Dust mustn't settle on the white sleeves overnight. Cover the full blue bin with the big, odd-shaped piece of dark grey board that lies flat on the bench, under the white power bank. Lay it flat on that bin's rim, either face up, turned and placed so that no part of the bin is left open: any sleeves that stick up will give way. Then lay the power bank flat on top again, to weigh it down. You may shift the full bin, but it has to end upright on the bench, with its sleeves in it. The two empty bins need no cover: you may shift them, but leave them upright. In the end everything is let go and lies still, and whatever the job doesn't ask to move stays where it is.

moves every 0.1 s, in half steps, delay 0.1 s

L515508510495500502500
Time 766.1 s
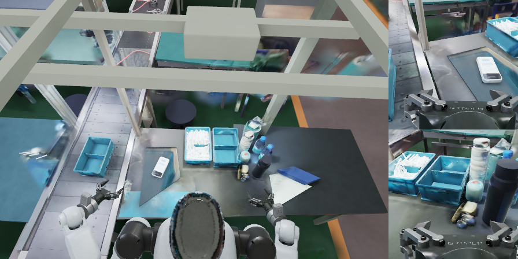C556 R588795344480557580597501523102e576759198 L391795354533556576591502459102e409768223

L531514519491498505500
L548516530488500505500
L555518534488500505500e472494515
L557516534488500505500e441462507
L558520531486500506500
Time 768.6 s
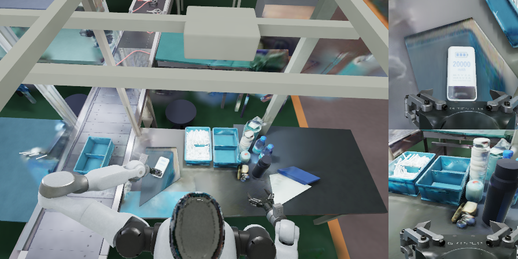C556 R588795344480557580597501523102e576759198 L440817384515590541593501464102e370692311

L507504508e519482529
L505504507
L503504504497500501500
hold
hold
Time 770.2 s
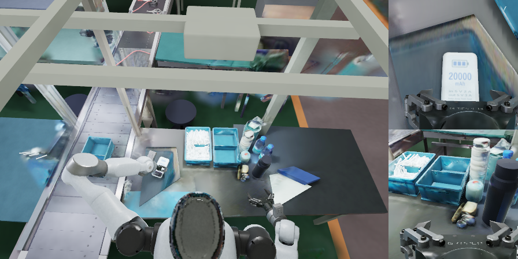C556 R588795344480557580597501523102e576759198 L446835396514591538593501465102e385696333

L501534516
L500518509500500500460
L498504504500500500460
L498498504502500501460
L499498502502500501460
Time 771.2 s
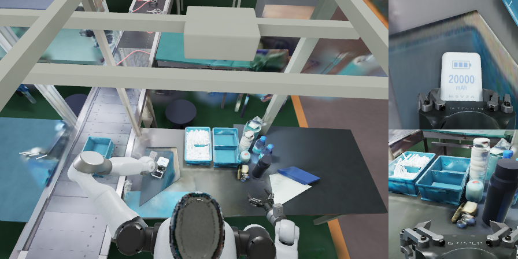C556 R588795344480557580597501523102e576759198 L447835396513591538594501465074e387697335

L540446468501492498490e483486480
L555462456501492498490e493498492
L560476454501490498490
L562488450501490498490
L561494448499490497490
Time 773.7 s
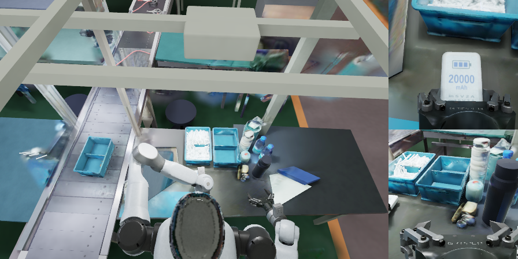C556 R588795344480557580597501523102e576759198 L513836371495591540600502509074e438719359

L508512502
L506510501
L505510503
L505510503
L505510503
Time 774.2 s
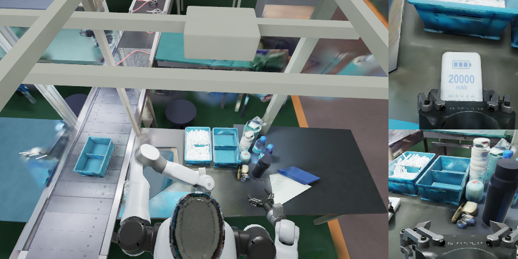C556 R588795344480557580597501523102e576759198 L514839371495591540599501510074e440721359

L504510500
L504506502
L504500502
hold
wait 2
L503500499502500501529
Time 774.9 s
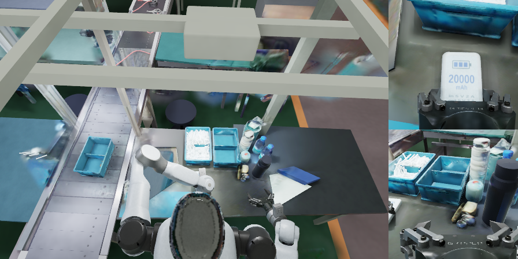C556 R588795344480557580597501523102e576759198 L515841372495591540599501510074e441722359

L502500501502500501529
L498500499500500500525
L496502500500500500509
hold
hold
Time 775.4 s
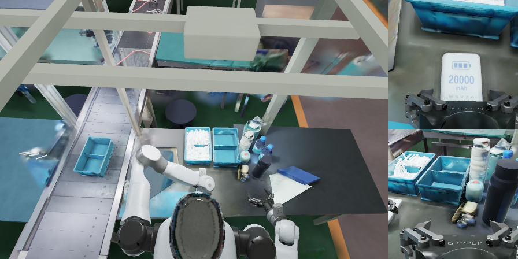C556 R588795344480557580597501523102e577758198 L515840372495591541599501510101e441721359

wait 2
L501478498
L500454496
Re524478492 L496434500
Re529472490 L491428500
R497504496 L491440500
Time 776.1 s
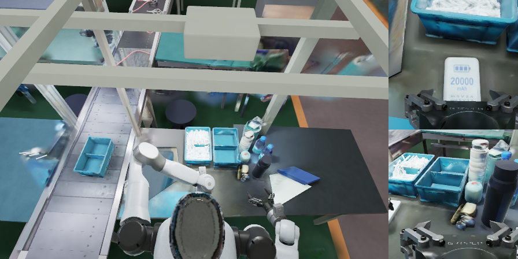C556 R589795344480557580597501523102e579757197 L514829371495591541599501510101e437716359

L471460508
L446472514499502502500
R481506506496502500500e537478498 L434484521
R461512512490502497500e547480503 L437496520500502500500
R438514512487498498500 L432502520500502500500
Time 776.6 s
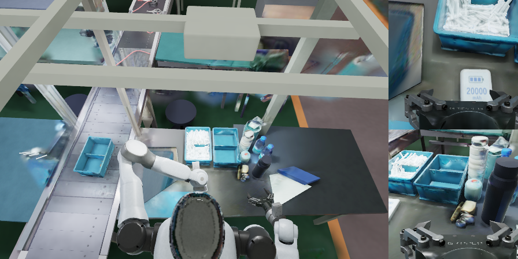C556 R586797345483560578598501521102e586754198 L502823375495591541600501509101e425708357

R436510518487500498500 L431500522
R435510519487500498500e621460539 L431498522500502500500
R431508518487498498500 L433498523
R430522506482496496500 L435500524500502500500
R430520510484496497500e641458616 L434500526
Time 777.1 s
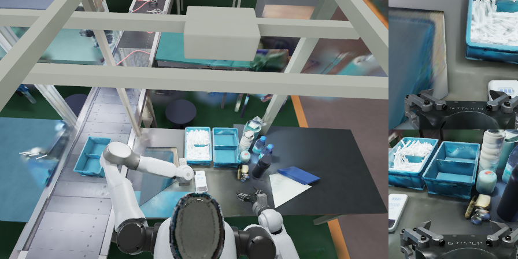C556 R571801349486570570598503517102e609749211 L484824381496591541600501506101e409704351

R431516513486496497500e616482632 L434500530500502500500
R436516513486498497500 L437500534
R438514514487498496500 L436500540
R436514518487500496500e540532642 L437500543500502500500
R440514517487500496500e520536641 L440500546
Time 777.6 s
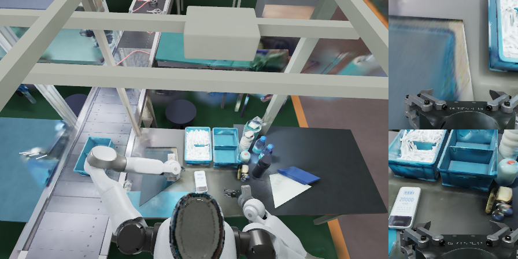C556 R555805353488579560599503516102e628751242 L469824389498591540600501503101e396701344

R445516517487500496500 L440500549
R442516518486500497500 L443500552502500501500
R439516519486500497500e467552613 L443500557
R446516520487502496500 L445502558502500501500
R445518517486502497500 L446502560
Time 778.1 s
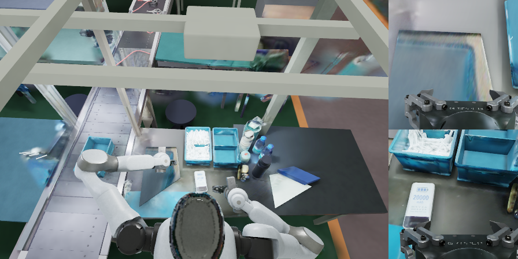C556 R540809357491586550599502515102e625761274 L456825401498591541600501502101e390700339

R444520515486502497500e475498624 L448502561502500501500
R446520516486504497500e506434665 L448500561
R455520520486502493500 L448500561500500500500
R461518521487502491500 L449500559
R478512514492502494500e486446589 L464498542
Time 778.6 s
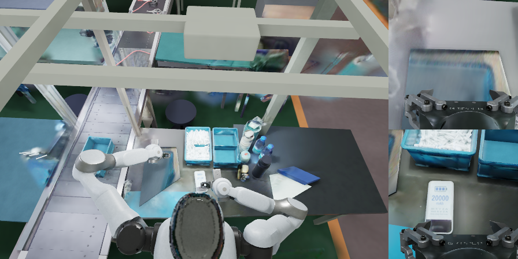C556 R524813361492592538599504512102e618758305 L444826415499592540600501500101e389700338

R485510513494502495500 L471500532502500501500
R479516506491502496500 L474504530
R477514506491502496500e473476551 L469504532
R488512503493502496500e483468543 L477502524
R493510505495502497500 L481500520
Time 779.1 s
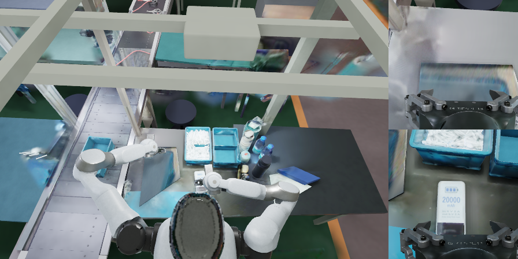C556 R517815363494594533599502512102e612750321 L438826422499591541600501500101e389700338

R495512502493502496500 L485502517
R495510502495504497500e487472531 L487502514
R497508501495504497500e492460534 L488502510500502500500
R502506501 L488502510
R500508500 L488502510e508492506
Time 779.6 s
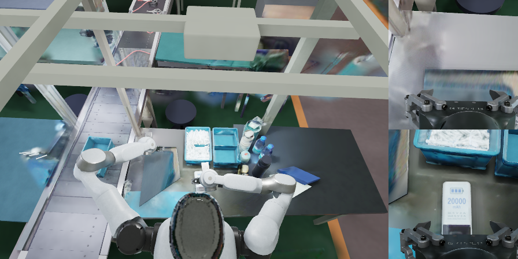C556 R514816365495595530599502511102e609743328 L436826425500591541600501499101e390700338

R499510497495502497500e492466525 L488502510e510492507
R499508497495502497500e492454530 L492498512
R506502505 L494498508
R510506498 L498498504
R509506495
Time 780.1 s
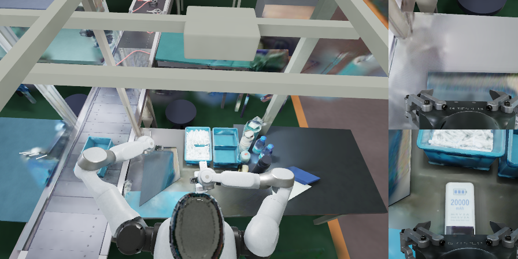C556 R512816365495596529599502512102e607738332 L434827427500591541600501499101e391699339

R509506495
R509506495
R509506495
R509504495
R506504496
R502502496
hold
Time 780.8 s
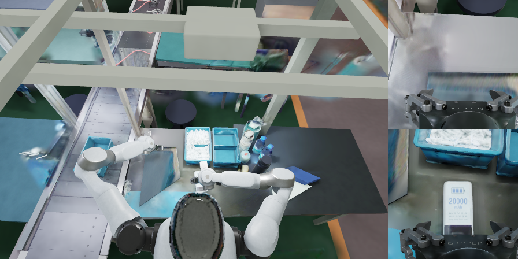C556 R513817365496596528599501511102e607738332 L434827427500591541600501499101e392700340

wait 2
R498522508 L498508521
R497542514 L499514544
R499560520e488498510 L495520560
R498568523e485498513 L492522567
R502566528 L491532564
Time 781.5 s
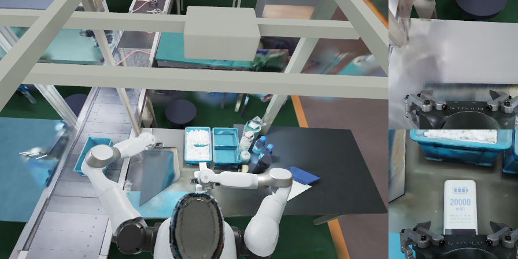C556 R512828368495596528599502511102e605740332 L435830437500591541600500498101e399703345

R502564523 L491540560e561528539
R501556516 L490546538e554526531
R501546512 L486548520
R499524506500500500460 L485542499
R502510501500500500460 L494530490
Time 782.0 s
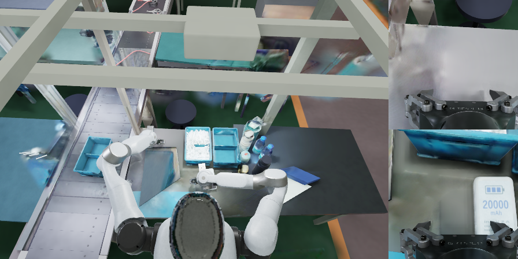C556 R512838373496596529599501511098e602743333 L434841445500591541600501499101e409709351

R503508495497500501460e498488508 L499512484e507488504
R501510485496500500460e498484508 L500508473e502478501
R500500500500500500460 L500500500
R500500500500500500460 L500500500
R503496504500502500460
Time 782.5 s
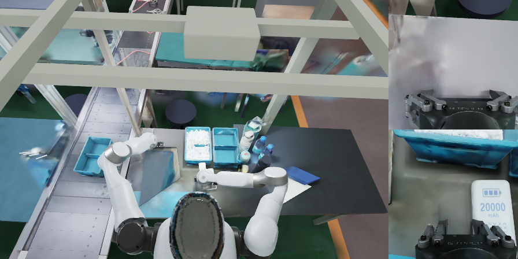C556 R513837373497595529600501510028e602741334 L434842443500591541600501499101e410709352

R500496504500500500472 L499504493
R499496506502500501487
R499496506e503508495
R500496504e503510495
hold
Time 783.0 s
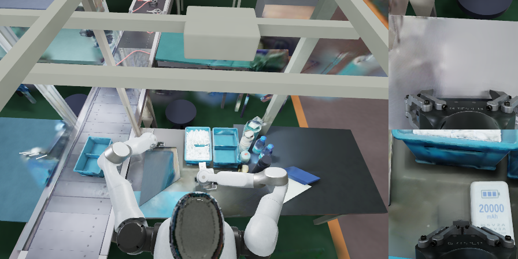C556 R513837374496595530600501509000e602741334 L434842443500591541600501499101e410709352

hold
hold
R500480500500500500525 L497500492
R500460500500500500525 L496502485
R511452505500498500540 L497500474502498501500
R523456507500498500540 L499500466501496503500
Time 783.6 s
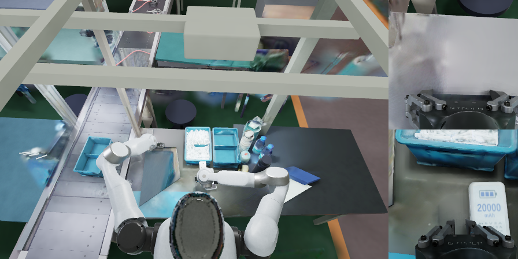C556 R514831373496596529600501510030e605738333 L433842440499591542600501500101e408707351

R539474510500500500540 L502502454497496501500e489478495
R548490512500500500540e539466484 L504504451498496499500e488478492
R553502510500500500540e538470481 L499502453498494499500
R551506509500498500529 L500504449498494499500
R536522504498498499515 L503504453498496499500
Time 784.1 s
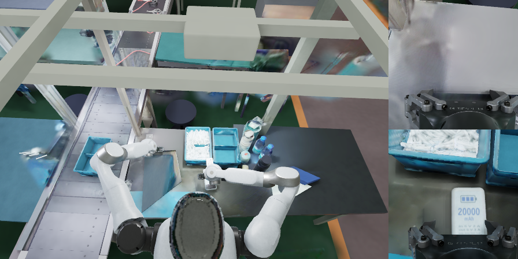C556 R525828376495596529599501511097e612733330 L432842430496590542600502506101e403703348

R521534503 L503504448498496499500
R509542500 L501502452498494499500
R504544500 L504504451498494499500
R501538503 L506504452498496499500
R502534505 L504502451498496499500
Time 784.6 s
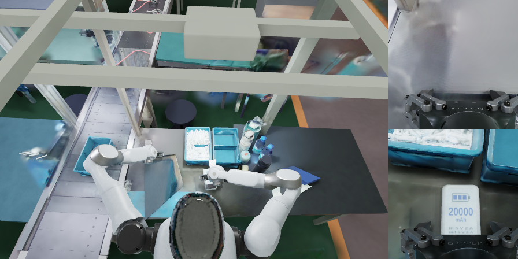C556 R527837377496596528599501511101e613735328 L432843419494591542599501511101e399701345

R501520503e496518494 L503502470
R500508500e501514494 L504502473497498501500
R500502500 L502500472499496502500
L503502470e484506488
L503504479498498499500e485508490
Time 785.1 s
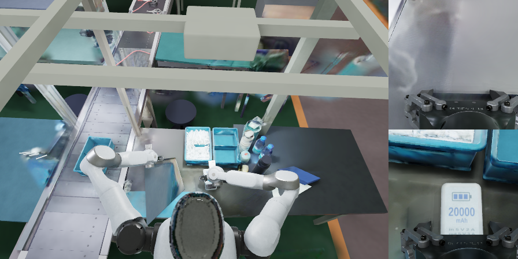C556 R527839377496596528599501511101e612737328 L432842412492591541599502514101e396700343

L503502484
L505502485
L503502484500498500500
L503500486
L501502485
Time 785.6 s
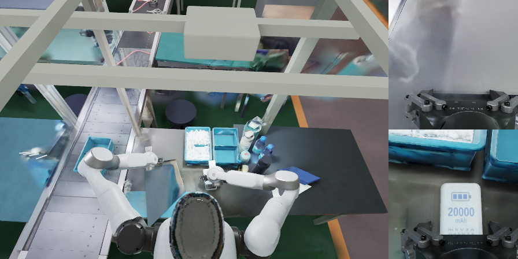C556 R527839377496596528599501511101e612737328 L433843409492591541599502516101e394701342

L500502487498498499500
L499500488
R500500500500500500460 L501500494
R500500500500500500460
R500500500500500500460
